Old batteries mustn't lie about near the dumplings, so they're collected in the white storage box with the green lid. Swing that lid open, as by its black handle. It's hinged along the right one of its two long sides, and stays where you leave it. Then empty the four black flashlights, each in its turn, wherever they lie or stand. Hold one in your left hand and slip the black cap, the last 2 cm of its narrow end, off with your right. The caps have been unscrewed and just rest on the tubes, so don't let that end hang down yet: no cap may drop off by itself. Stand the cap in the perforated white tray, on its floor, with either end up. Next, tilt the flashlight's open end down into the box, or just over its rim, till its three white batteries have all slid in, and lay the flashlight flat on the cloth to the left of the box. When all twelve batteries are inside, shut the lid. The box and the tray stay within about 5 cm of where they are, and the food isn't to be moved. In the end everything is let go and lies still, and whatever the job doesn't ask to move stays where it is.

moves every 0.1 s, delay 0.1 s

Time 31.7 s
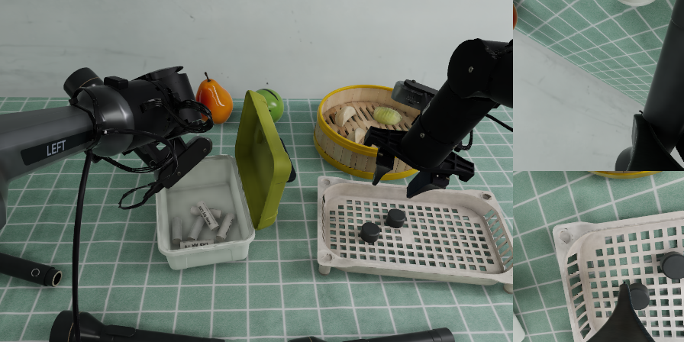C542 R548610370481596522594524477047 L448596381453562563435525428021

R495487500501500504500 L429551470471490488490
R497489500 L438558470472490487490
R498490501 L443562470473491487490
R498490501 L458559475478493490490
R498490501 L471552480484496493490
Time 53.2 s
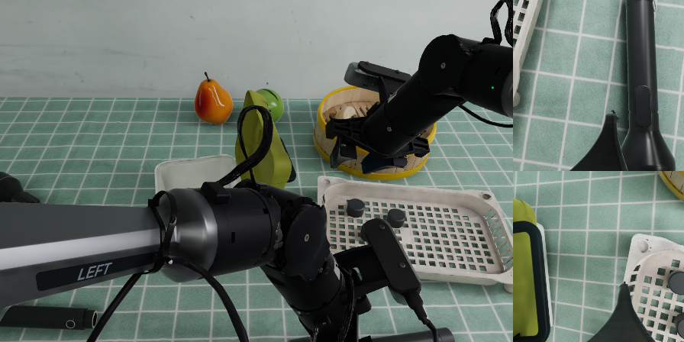C542 R532605375469589534595529511047 L525616313539592505518498402060

L508492502502499497500
L507493502502499497500
L507493502502499497500
L506494501
L504495501
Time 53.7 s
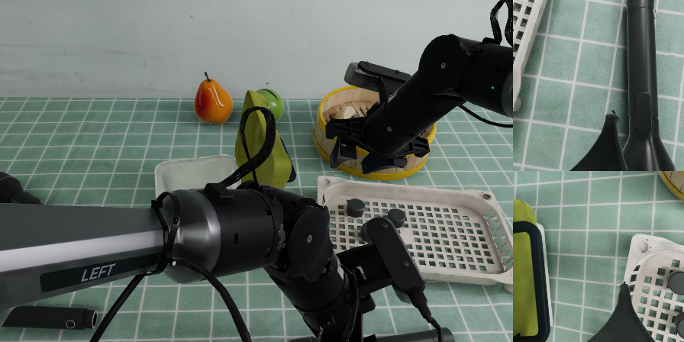C542 R532605375469589534595529511047 L527616314541591507519498402060

L502496500
L501497500
L501497500
L500497500
L500498500
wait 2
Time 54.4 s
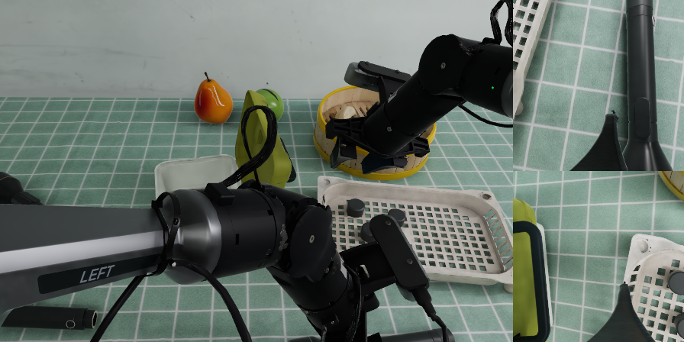C542 R532605375469589534595529511047 L528615314542590507520499402060

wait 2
L505511501
L511522502
L515531503500500500495
L516537502499501501495
L513532502499501501485
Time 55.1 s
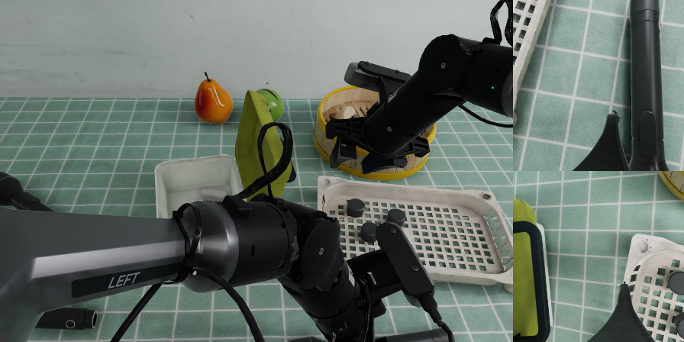C542 R532605375469589534595529511047 L531620314543590508521499402057

L511525502500501501487
L506516502500501501494
L503510501
L501507500500501501460
L500506500500501501460
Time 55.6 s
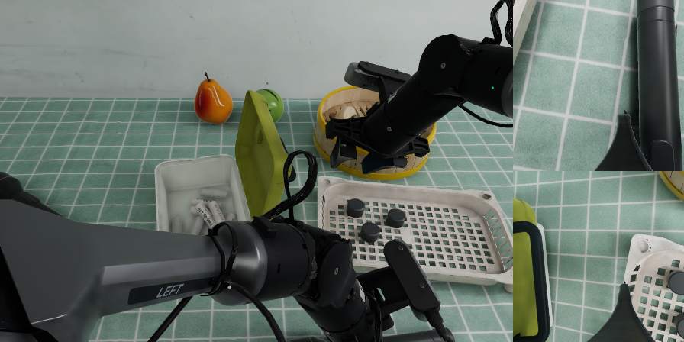C542 R532605375469589534595529511047 L534626315543590508521499402037

L500506500500501501471
L500507500500501501480
L500506500500501501480
L499506499500501501480
R498494490499501504500 L498495499501500496490
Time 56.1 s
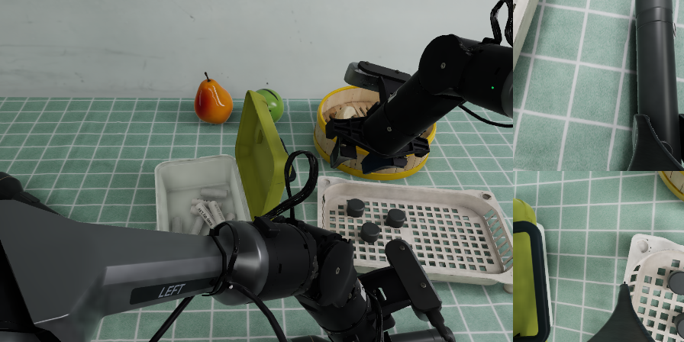C542 R532605375469589534595529511047 L535626315543590508520499402021

R497487480497502508500 L498484499502500490490
R494477464495503513500 L481467501513493487490
R494471453494503517500 L465451504523485485490
R492467444493503520500 L453443509529483483490
R491465439493503522500 L450441514532487481490
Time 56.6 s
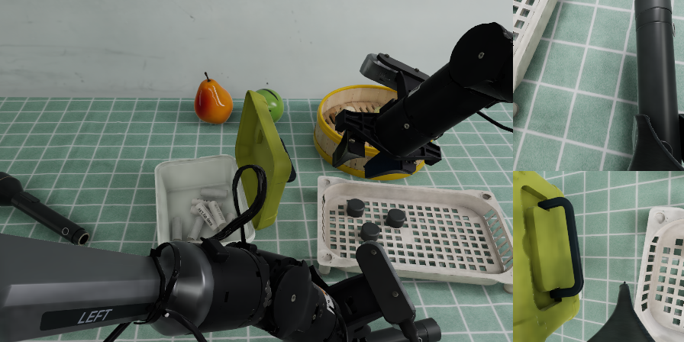C542 R530596364457585532590543506047 L526620314551583523527510404021

R490465437493503523500 L454449516527493483490
R493478457495502516500 L468462512518498486490
R493478457495502516500 L469464511515501486490
R493476452495502518500 L467462509515504485490
R492470441494502522500 L463458508517506484490
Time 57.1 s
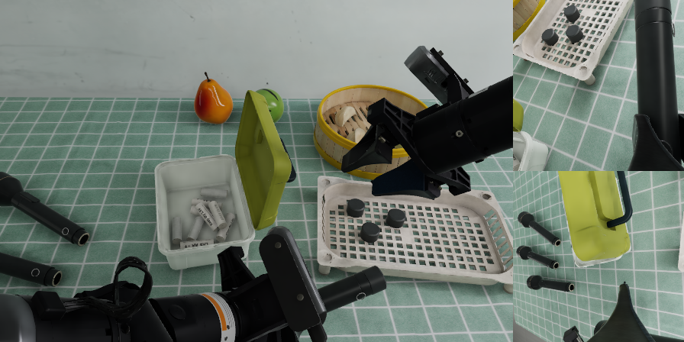C542 R527582343438572530575566497047 L509607318560563548537532413021

R491472446495502521500 L469456506514507484490
R491477454495501518500 L477457502513508485490
R489489468496501513500 L485461499510507487490
R488498478497500508500 L490467497508507490490
R491503487498499504500 L495475497505505493490
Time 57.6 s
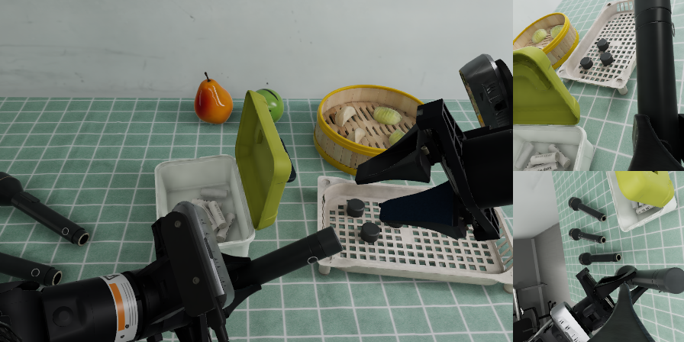C542 R524571325423556529556582490047 L497596321573545552536539415021

R495504493 L498482497503503495490
R498503498 L500487498502501496490
R499503499 L500488499502500496490
R499504499 L500488499502500497490
R500503499 L500488499502500497490
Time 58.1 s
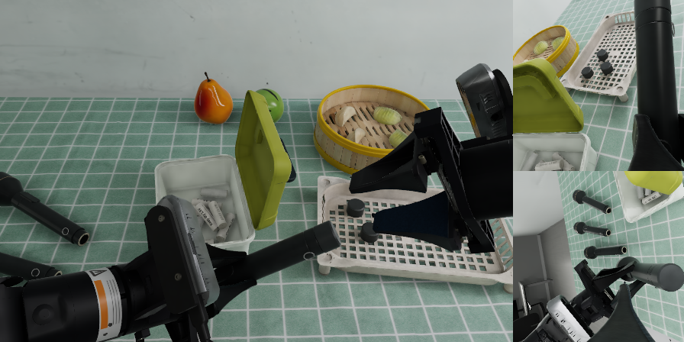C542 R522571323421555528554583490047 L496593320576542550534540415021

R500503499 L500490500502500497490
R500502499 L500494500
L500497500
hold
hold
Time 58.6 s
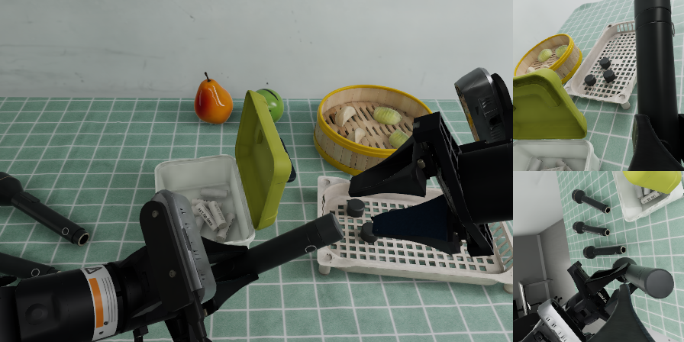C542 R522572323421555528554583490047 L496590320577539551535540416021

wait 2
R494507500500500501500
R487515501500500502500
R483518501
R483520502499500502500
R485517502
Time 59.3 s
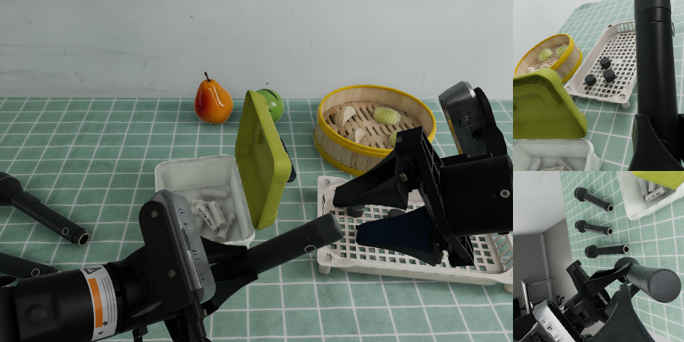C542 R518575322420553528553585491047 L496590320577539551535540416021

R487513502
R492509501499501500460
R496506501499501499460
R498505501498500499467
R499503501498500500474
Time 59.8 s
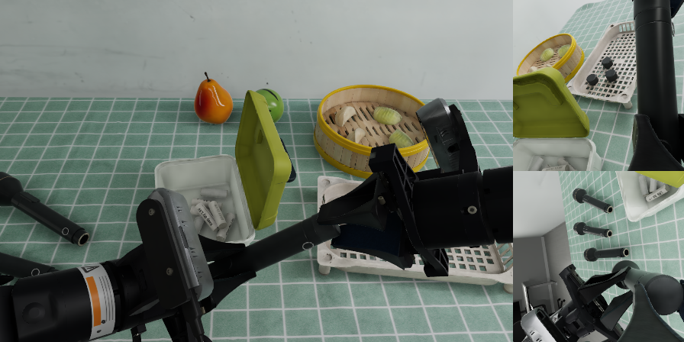C542 R515579323420552529552585491027 L496590320577538551536540416021

R499502501498500500474
R499503501498499500474
R502500501
R505498501
R509494500
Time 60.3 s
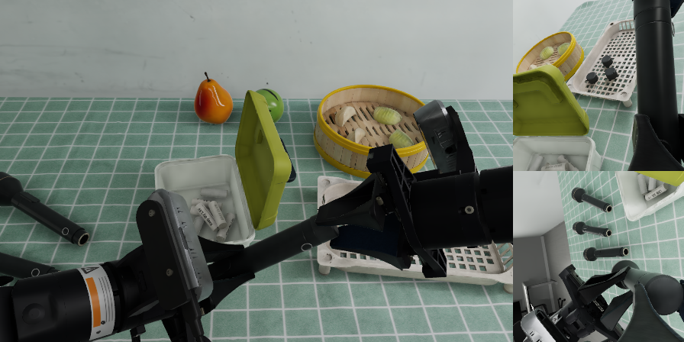C542 R515579323420553528552585489027 L496591320576539551536540416021

R514491501
R517489502
R518487502
R514490501
R507492499
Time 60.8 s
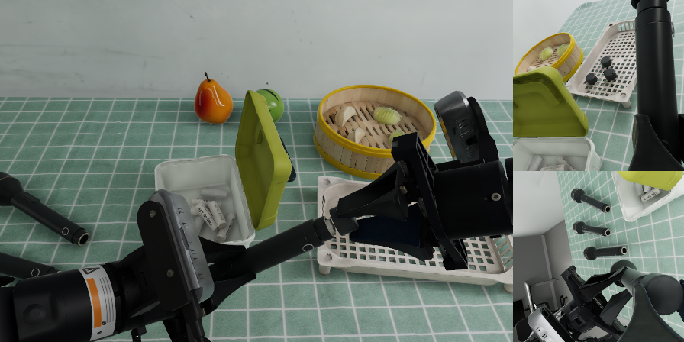C542 R519577324420553527552585488027 L496591320577539551536540416021

R503494498
R502495498
R502495499
R502495499
R502496499
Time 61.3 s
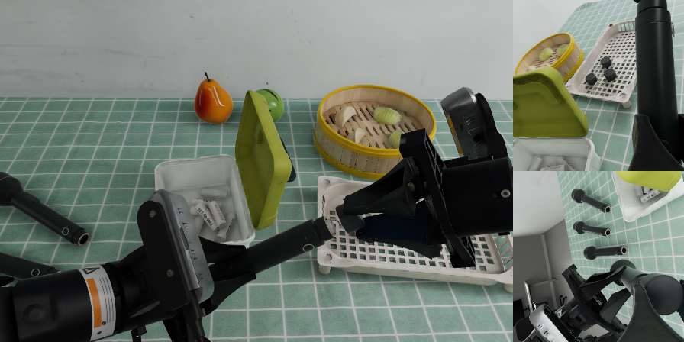C542 R520576323420553527552585488027 L496591320577539551536540416021

R501497499
hold
hold
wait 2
R510506506502500494490 L492503508500496504490
R520512512504499488490 L484507516500492507490
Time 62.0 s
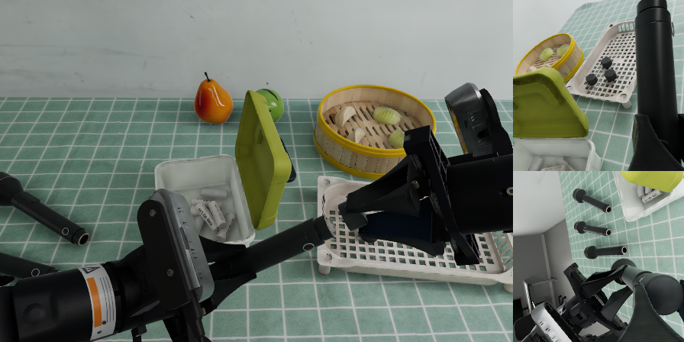C542 R521576323420553527552585490027 L496590320577539551536541416021

R530532524506496476490 L473511525500488512490
R536551533507493467490 L465514531500485515490
R539565540508491461490 L460515535499483517490
R542569543510490459490 L459516535499483518490
R543568546511489459490 L458516536498483518490
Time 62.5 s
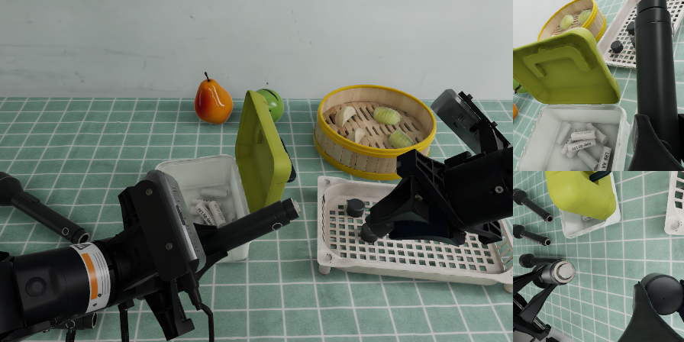C542 R533591333442577527580560502027 L487593330561549562541548422021

R542567546512488460490 L458517536497484519490
R540563546511487463490 L458516536496484519490
R537560545511487466490 L459516536496484519490
R527550536509489476490 L456516539494483523490
R517542527507492484490 L453516543493482526490
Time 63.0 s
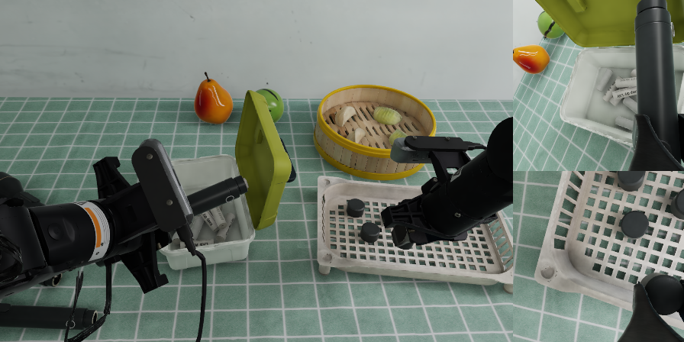C542 R550617350482593531597511523027 L473598345534562570543556429021

R507531516505495492490 L456514544490482532490
R502524510503497497490 L460512542488483536490
R499516505 L472506527485487539490
R498511501 L483500512484492539490
R498508499500500500518 L490496497485495534490
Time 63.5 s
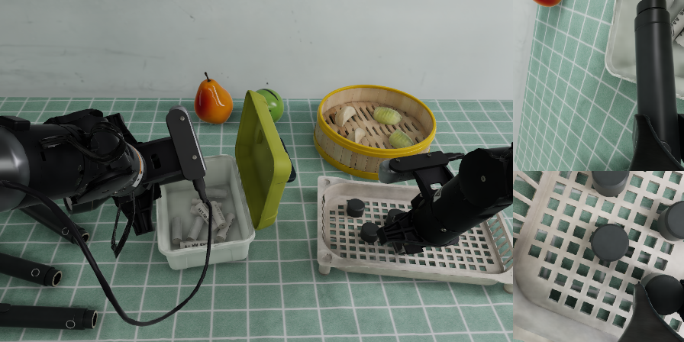C542 R553626356489593535596500529027 L461602363490576564529564429021

R498507499500500500518 L491495489486497529490
R499507499500500500514 L490497489491497519490
R499507499 L490499492494497511490
R499498497 L490496494497497506490
R499487496501499500500 L491492495498498505490
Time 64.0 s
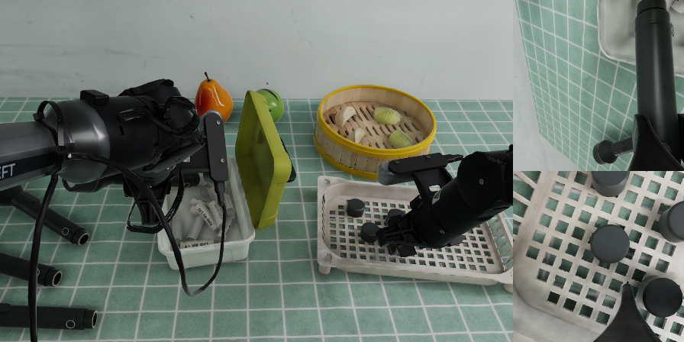C542 R553627356489593535596500529043 L461600363469577555513561422021

R491479499509495499494 L491489495498498504490
R484475501515492498494 L491486494498498504490
R473475506522487499484 L492487494498498503490
R467475510527485501486 L491489494499497503490
R464475511529482504480 L492492494499497503490
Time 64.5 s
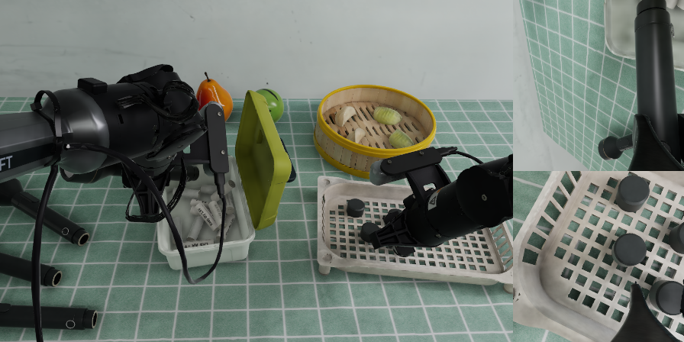C542 R548621356487587548592493538028 L461597363468577555512561421021

R462474511528480506486 L492495494499497503490
R462472510526477507482 L487497498501491498490
R462471508525476509488 L482499503503484493490
R462471505523475511500 L474502510506473486490
R464472503521474511500 L468506515508465481490
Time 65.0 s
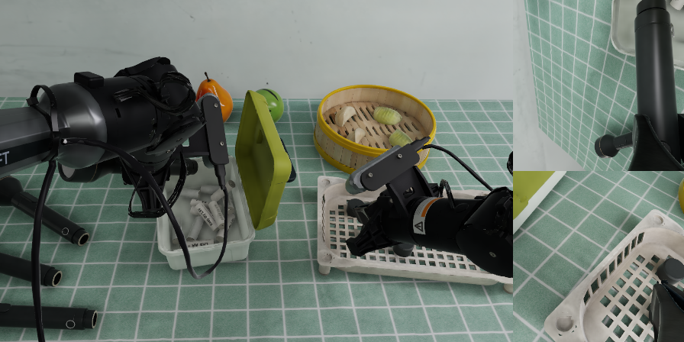C542 R533612359462563568579483559000 L460596364468578554522562424021

R467475502518473511500 L464512518509460477490
R469476500517473511500 L464516519509458476490
R472476500515474511500 L465518520510457475490
R475474500514476511500 L466520520510457475490
R480477500512481509500 L466521519510457475490
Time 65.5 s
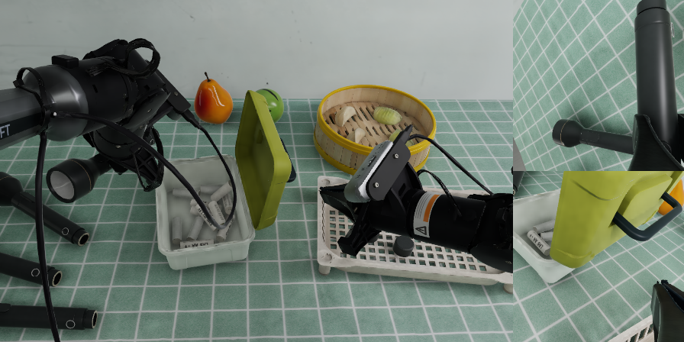C542 R520604359430539560556477580000 L448601373467581548574554460021

R485481500510484507500 L466522519510457475490
R489485500507488506500 L466523519511457475490
R492487501506490505500 L466524519511457475490
R495491501504494503500 L466524518511457475490
R498494502502497502500 L467524518511457474490
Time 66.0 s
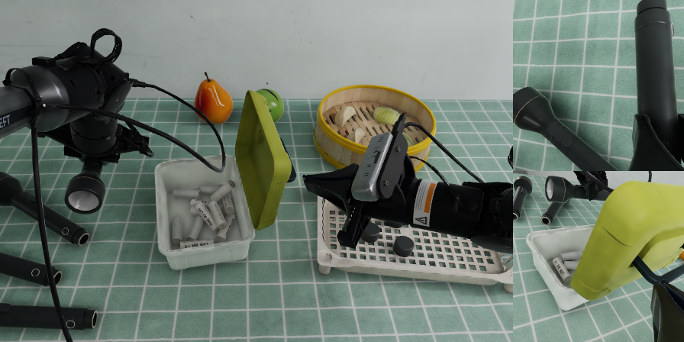C542 R514598359416526548541472587000 L436610383470585543595524518021

R500495502 L468524517511459475490
R501496503 L470523516510460476490
R501496503 L475524511508468481490
R501496503 L480525508506475486490
R501496503 L487524503503485492490
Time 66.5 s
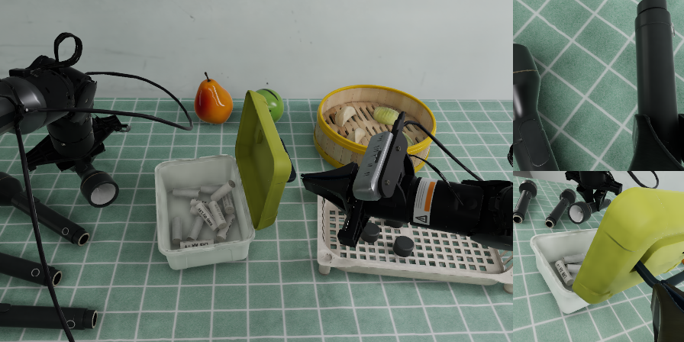C542 R514598358415525547540472587000 L425619391476588542575490565021

R500498502 L492521500501491496490
L495513497499496498490
L495508495498497500490
L495505494498498500526
L495504494497498501526
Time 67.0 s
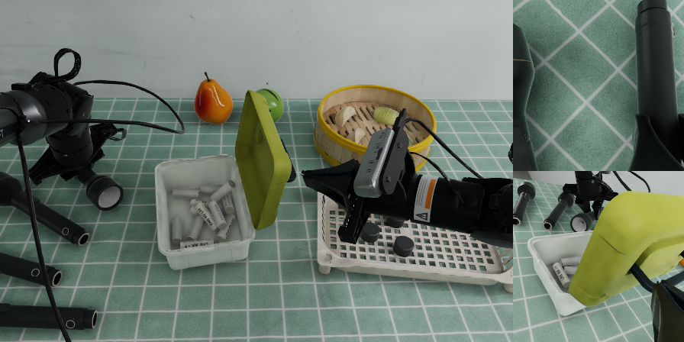C542 R514597359415524547540471587000 L423625392477587543568483571023

L495504494497498501520
L495504493497498501500
L495504493497498501500
L496504494
L497503495
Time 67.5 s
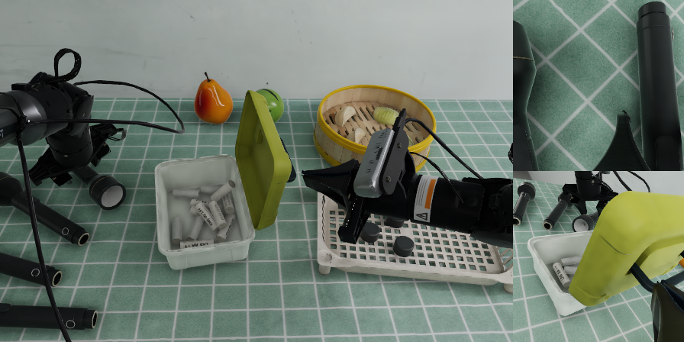C542 R514597359415524547540471587000 L423625392477588542567483572045

L498503497
L498502498
hold
hold
hold
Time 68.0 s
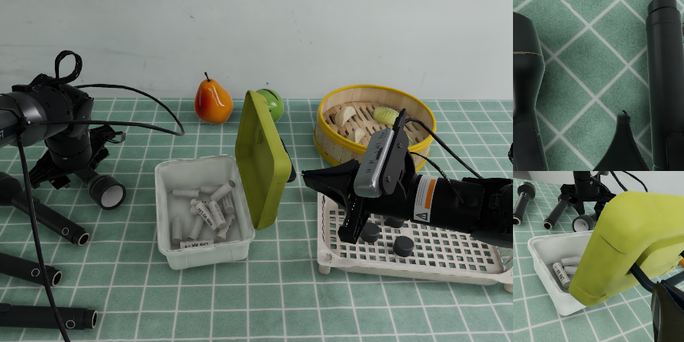C542 R514597359415524547540471587000 L422626391476588540567485573045

hold
R498498499497500501500 L502486497
R496497498493500502500 L504472493
R494496498490501503500 L504456481503500499513
R493495498489501502500 L504445472505500499513
R483490495495501497500 L504447466507500498510
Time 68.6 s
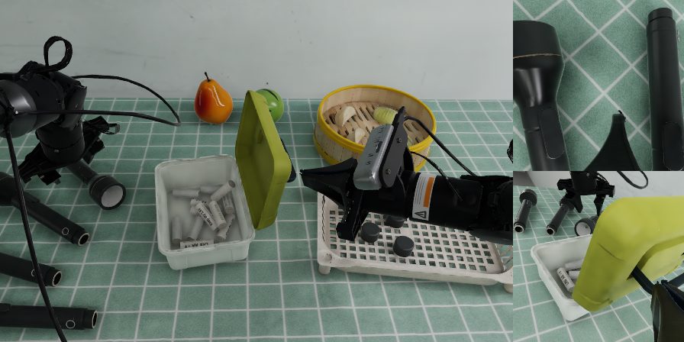C542 R513597359415525546541480589000 L422618387475588540566485574054

R473483493501501493500 L505451466509500498500
R459481490504501489500 L505462474509501499500
R451482490505503487500 L506470481508501499500
R446490490503505487500 L506481492506501499500
R445497490501506487500 L506488498504501499500
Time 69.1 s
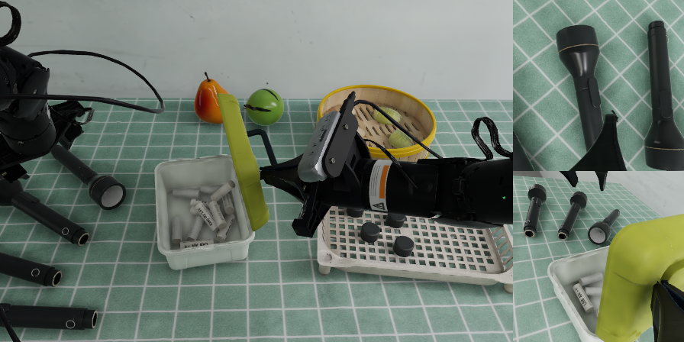C542 R498592355418535545538474589000 L421602374475585546565479573061

R449511491498509485500 L506493503503502500500
R453524493496512483500 L506494503502502500500
R465536495494514482500 L506494503502502500500
R476540497494514483500 L505494503502502500500
R487535499495512485500 L504494503
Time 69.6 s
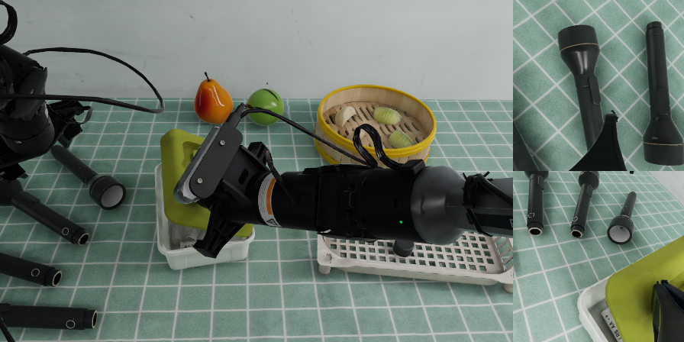C542 R476599350432551552541468586000 L422601373475585547565478573061

R494530501496510487500 L503495503
R499523502497509490500 L502497502
R501518501498508492500 L501498502
R503511502499506495500 L500498501
R503505501500503497500
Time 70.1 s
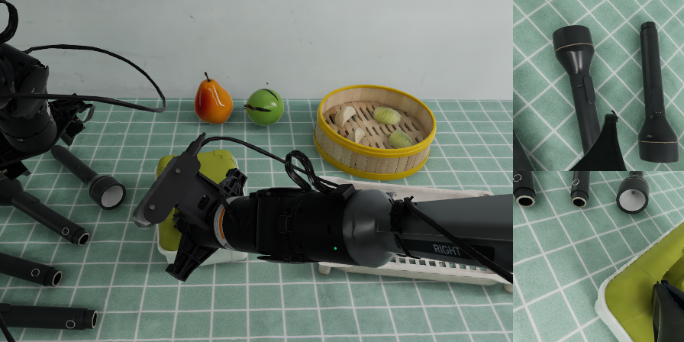C542 R472609350446563556545466582000 L423600374476584548565477572061

R505498500500502497500
R507491498500502497500
R521481489499504496514
R535471481497507497514
R551468475497510497539
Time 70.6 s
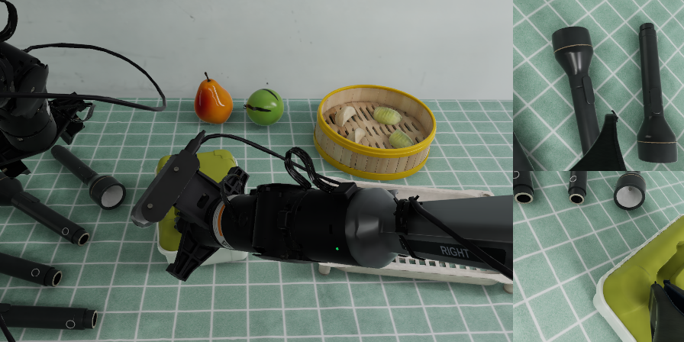C542 R475606348449564557547465581008 L423600374476584549565477572061

R562472473496512497530
R567479473497514497521
R569481474498515497507
R561485478499514497500
R553487482500513498500
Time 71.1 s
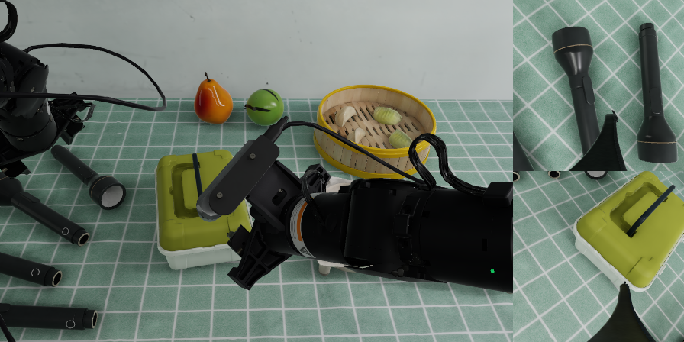C542 R497595337459568562558468574047 L423600374476584549566477572061

R541491487500510498500
R533493490500508498500
R522496494501505498500
R515499496500503498500
R510501498
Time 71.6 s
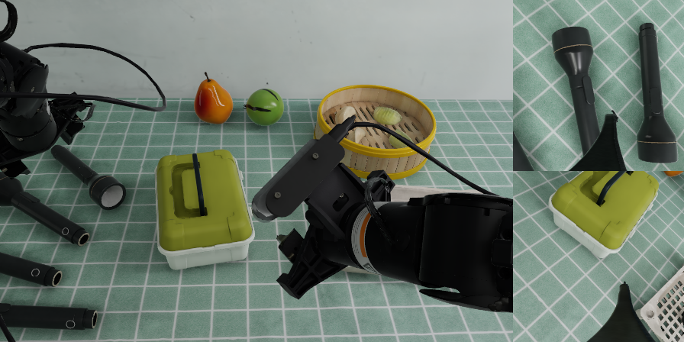C542 R509591333466568565566467568047 L423600374476584549566477572061

R508501499
R508501499
R508501499
R506501499
R504501500
